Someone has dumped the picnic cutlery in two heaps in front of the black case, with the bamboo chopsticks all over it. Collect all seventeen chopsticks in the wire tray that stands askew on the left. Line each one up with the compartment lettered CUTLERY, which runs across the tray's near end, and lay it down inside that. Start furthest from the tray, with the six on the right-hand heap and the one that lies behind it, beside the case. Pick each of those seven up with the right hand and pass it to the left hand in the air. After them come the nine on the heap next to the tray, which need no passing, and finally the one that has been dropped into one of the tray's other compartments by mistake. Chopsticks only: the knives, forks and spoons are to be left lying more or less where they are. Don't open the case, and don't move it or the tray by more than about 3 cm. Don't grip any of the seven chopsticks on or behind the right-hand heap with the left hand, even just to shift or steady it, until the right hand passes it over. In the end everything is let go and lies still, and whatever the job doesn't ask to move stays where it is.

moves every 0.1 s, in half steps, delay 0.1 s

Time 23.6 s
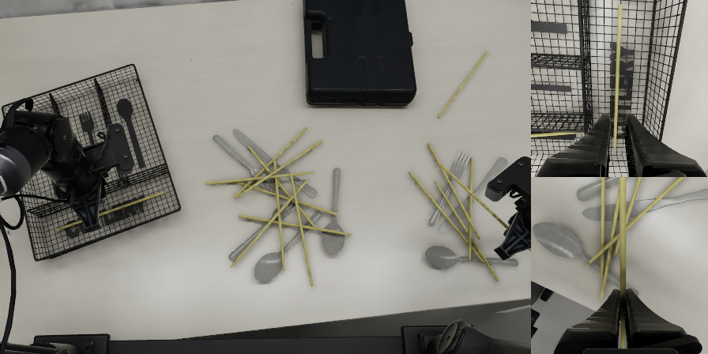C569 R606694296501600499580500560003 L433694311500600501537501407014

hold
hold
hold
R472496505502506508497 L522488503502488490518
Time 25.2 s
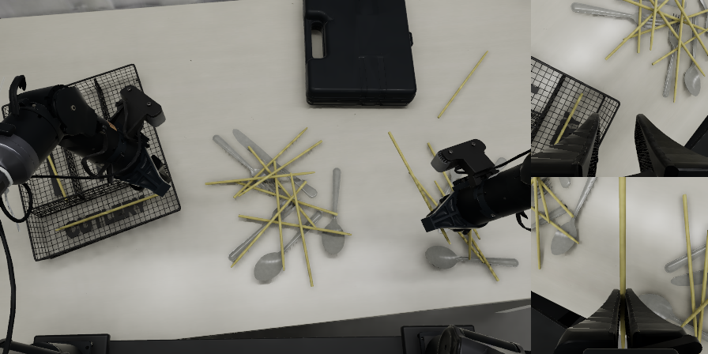C569 R570688301468595503588528538003 L463679315537593504573474437031

R410492505495520530497 L584490509481466471500
R410492507495520528497 L584492511481466471500
R412492511495520526497 L585494515481466471500
R414494513495522526497 L585496517481466471500
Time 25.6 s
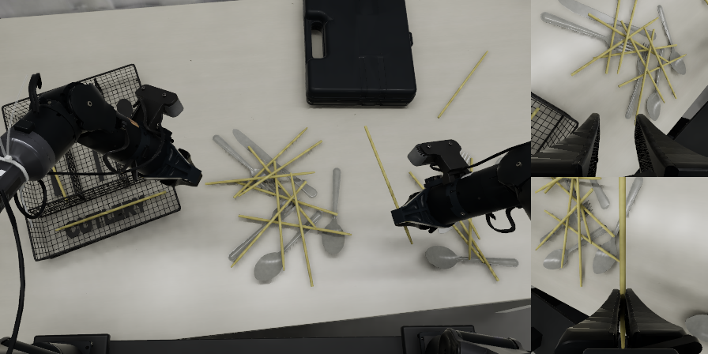C569 R555686301454589503585543529003 L475677315550587502577457453031

R415496515493522526497 L585498517479466471500
R414500513491520528497 L585500517479468471500
R414502513491520528497 L585500519477468471500
R414504513489520526497 L583500519475470471500
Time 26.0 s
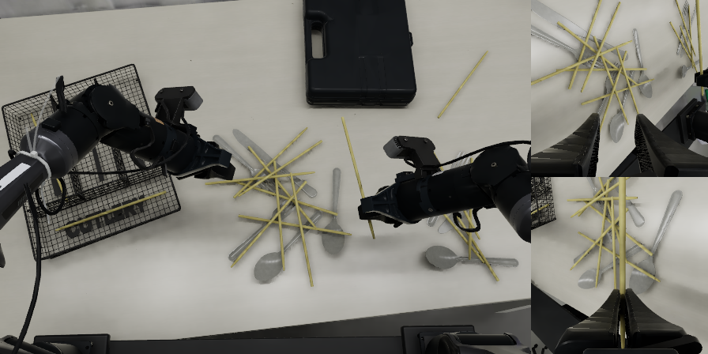C569 R541685303442582506581555521003 L488676316562578501575441472031

R417504515489520526497 L583500519475470471500
R417504515487520527497 L583502519473470471500
R421504515487518525497 L581502517475472473500
R446506510491512516497 L557502514481480481500
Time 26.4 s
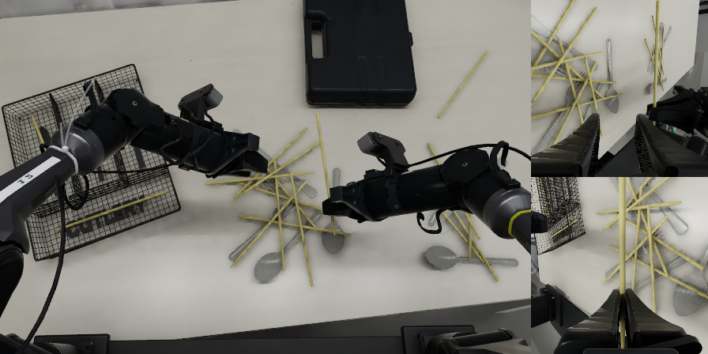C569 R526684304431572507573568511003 L501675318573568501568427491031

R454506510493512514497 L546516512490486490500
R458506510494510512497 L540528510496492496500
R458508510494510512497 L538534509
R466510509494508510497 L532532509
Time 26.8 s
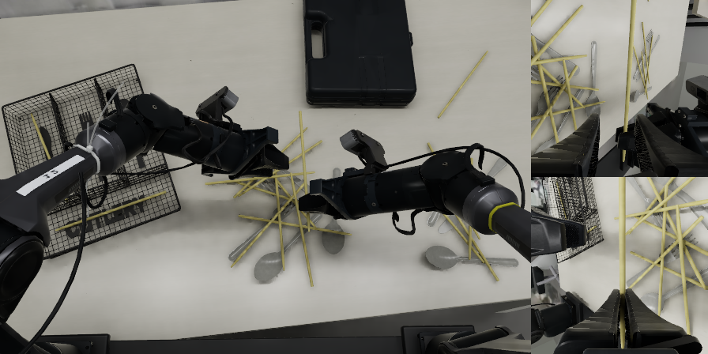C569 R518684305425566508567574505003 L509677319577563502563423500031

R482510507496506506497 L528526509
R494510504496504502497 L524522509
R500510504 L520520507
R502512502 L518520507
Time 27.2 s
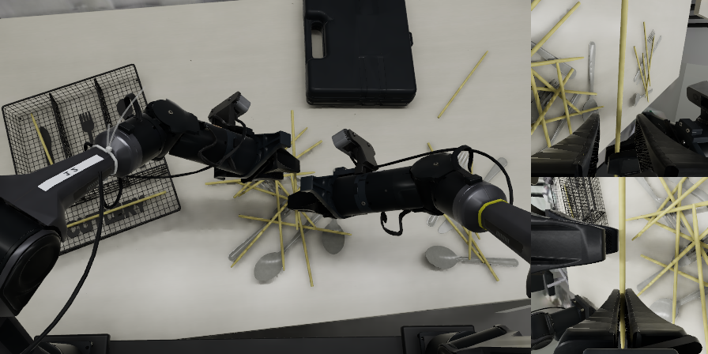C569 R514684306423563508564577502003 L513680319577563502563423501031

R502510502 L518520507
R502510502 L518520507
R502508502 L514518507
R502506502 L510514506
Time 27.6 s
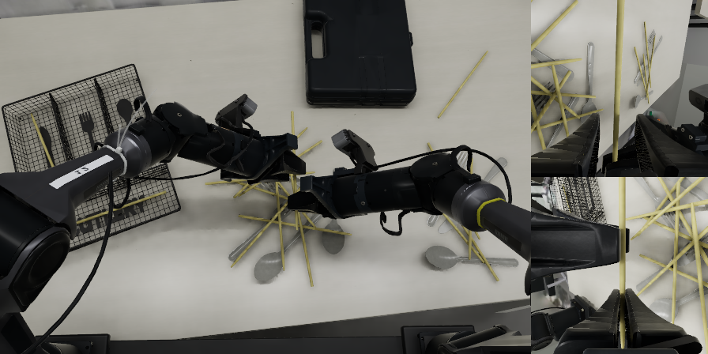C569 R514684306423563508564577501003 L515682320577563502563423501031

R502504502 L506512506
L504510506
L502510506
L502510506
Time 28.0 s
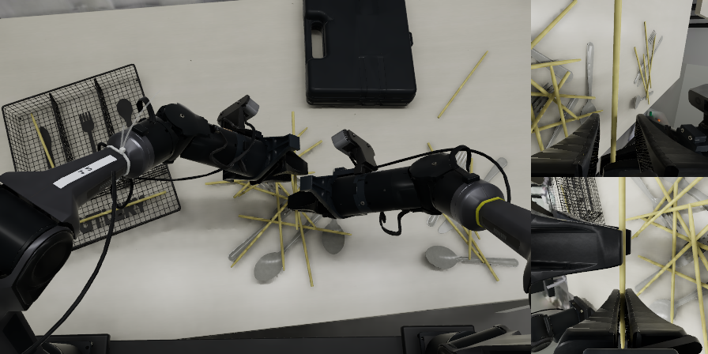C569 R514685306423564508564577501003 L516682320577563502563422501031

L502510506
L502508504
L502504502
hold
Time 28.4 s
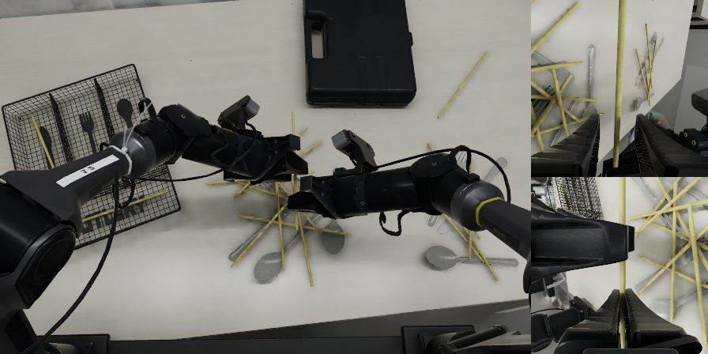C569 R514685306423564508564577501003 L516683320577563503563423501031

hold
hold
L500500500500500500484
L498502500500502500484
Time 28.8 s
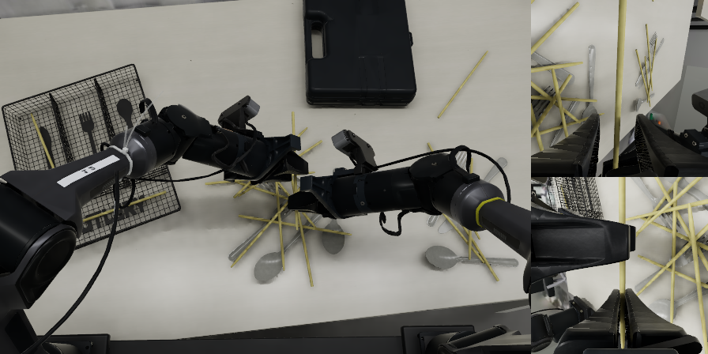C569 R514685306423564508564577501003 L516684320577563503563423501028

L498502500500502500476
L498500500500500500483
hold
hold
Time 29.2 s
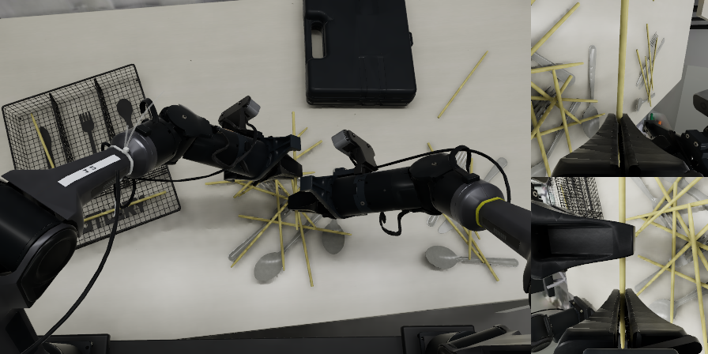C569 R514685306423564508564577501004 L516684320577564503564423501004

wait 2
R500498500500500500523
R502498498500500500523
R526486499502500496515 L474490497504504506497
R550474498502498492500 L450482494510510510497
R570472503503496484500 L428486489517516519497
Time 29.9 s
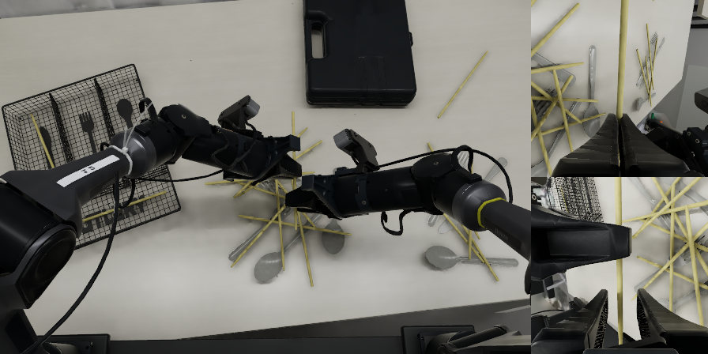C569 R516684307424564509565576500025 L515683320577564504564423498004

R576478505503492476500 L415496485521520525497
R579488513505490472500 L411508481521524529497
R581498519505490472500 L411516479521526529497
R581506523505490472500 L411520479521530529497
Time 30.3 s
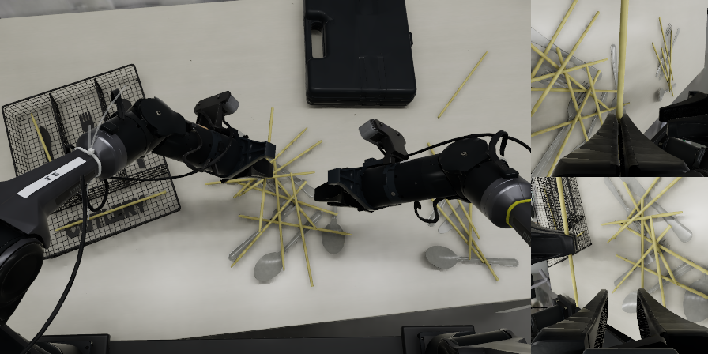C569 R528682309432573508574568503025 L503682319569573504572433483004

R581508525503490470500 L411522477523530531497
R581512525503490470500 L411520477521532531497
R581514525501492470500 L411520479521532531497
R581516525501492470500 L409520479519532529497
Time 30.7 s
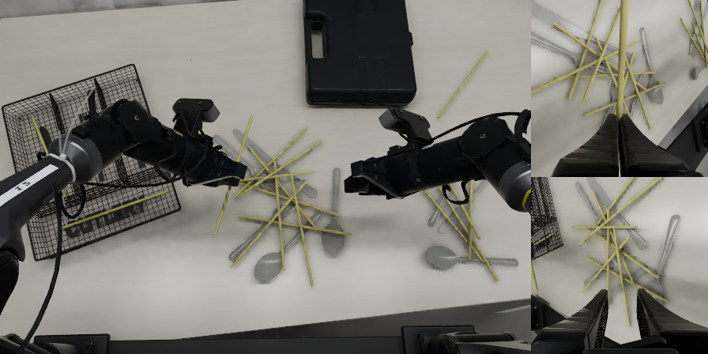C569 R541683313444582508583555510025 L489684316557582504577448463004

R583516525499490470500 L409522479517532529497
R583514525499490470500 L409520479515534531497
R585514525499490470500 L409520479515534531497
R585514527499492470500 L409520479513536532497
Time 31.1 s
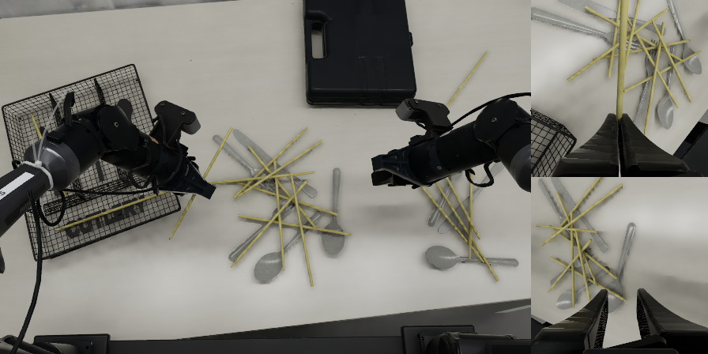C569 R553686318457590506590542515025 L476687314544590503576465445004

R585514527499492470500 L409520479513536530497
R585514527499492468500 L409520479511536530497
R585512527499490468500 L409520479509536530497
R587512527499492468500 L409520479507536532497
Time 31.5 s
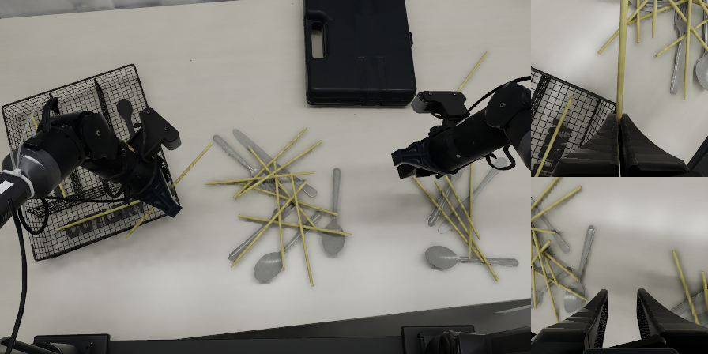C569 R565689322471596504594528520025 L462689311530595503567481429004

R587512527497492470500 L409518479507536532497
R587512527497492470500 L411518479505536530497
R579510525497492472500 L419516481503534528497
R563506518497494478500 L437512484501526522497
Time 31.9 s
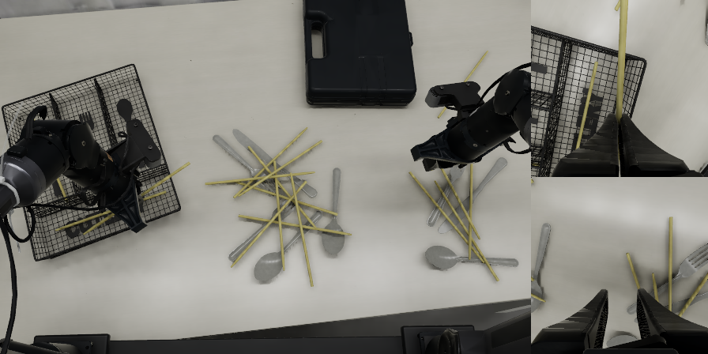C569 R578691327486599502596513525025 L449692309516599503554494416004

R555504514497496482500 L445510486501520518497
R548502512499498484500 L453510486499518516497
R544500510499498484500 L458508488499516514497
R538500511499498486500 L464508489498514512497
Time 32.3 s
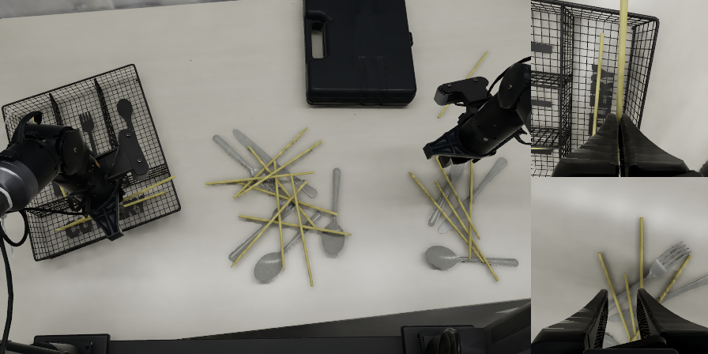C569 R585693329494600501596505528025 L441693308507600503544500410004

R534500511500498488500 L468506489498512510497
R532498511500498490500 L472506489498510510497
R524502509500500492500 L478504491500506508497
R518508505500500494500 L486502493
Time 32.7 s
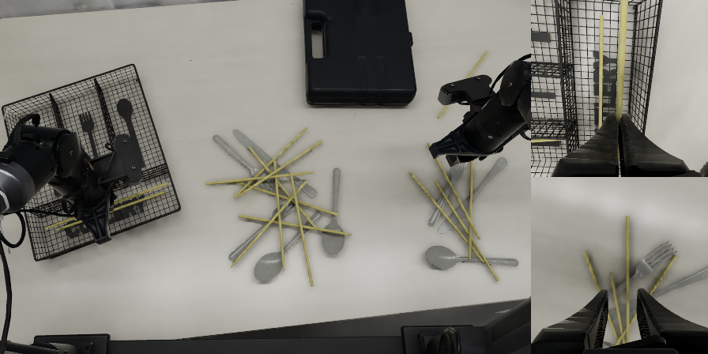C569 R589693331499600500595501530025 L437694307502600502538501407004

R514512503 L490502494
R512508504 L492502496
R512504502 L492502496
R512502502 L492502498
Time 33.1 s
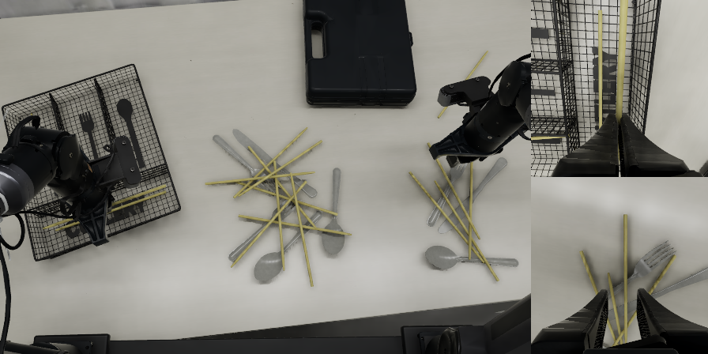C569 R589695331499600498595501530025 L436694306501600502537502407004

R512500502 L494502498
R512500502
R512500502
R510500502
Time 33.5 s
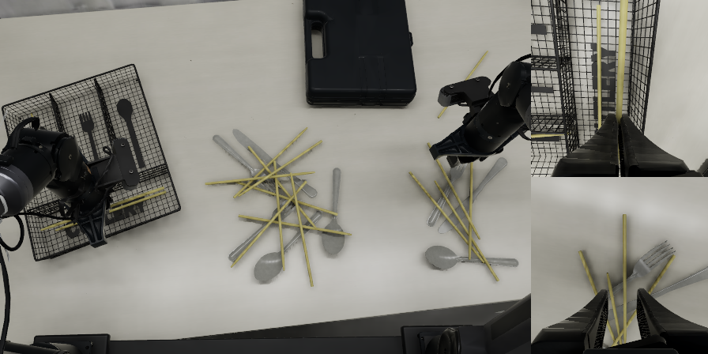C569 R590695331500600499595501530025 L436694306501600502537501407004

R506500500
hold
hold
hold
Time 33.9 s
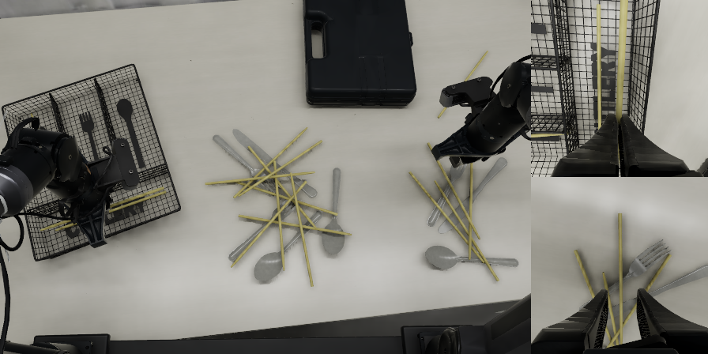C569 R590695331501600499595499531025 L436694306501600502537501407004

hold
R496518508502502500489 L500520500
R495536514502502500489 L500540500
R491550518500500500494 L498556502
R489556520 L498566502
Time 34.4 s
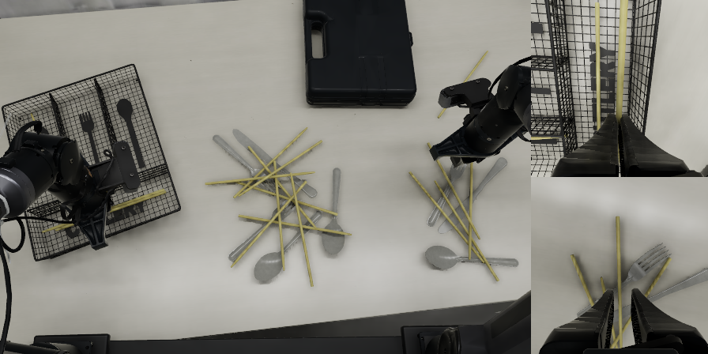C569 R591698332501600500596499529015 L435697306501600502537502407004

R489556516 L498566504
R490556512 L500566504
R492554508 L500558504
R494554504 L500552502
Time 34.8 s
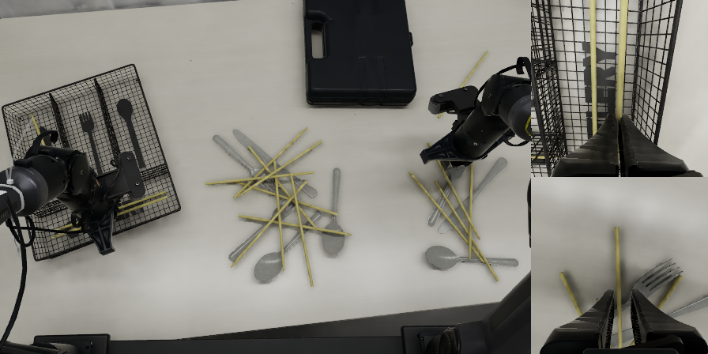C569 R590708334501600499596499529014 L435707306500600502537502407004

R494542502 L500538502
R494530502 L500526500
R494516502 L500516500
R494508502 L500510500
